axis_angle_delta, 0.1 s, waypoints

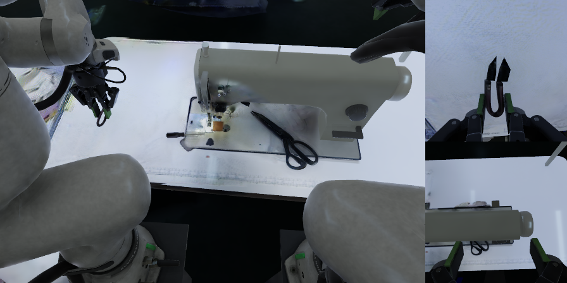R 351 -288 399, 48 -1 -88, -3 -100 0, 91. L 379 373 43, -22 1 -97, -9 -100 1, 30. Camera -105 0 723, 51 6 -86, 6 -100 -3

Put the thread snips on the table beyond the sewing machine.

left position: 0.6 1.8 -0.9; rotation: 0.26 -0.30 -0.92 2.6; gripper: 0.0
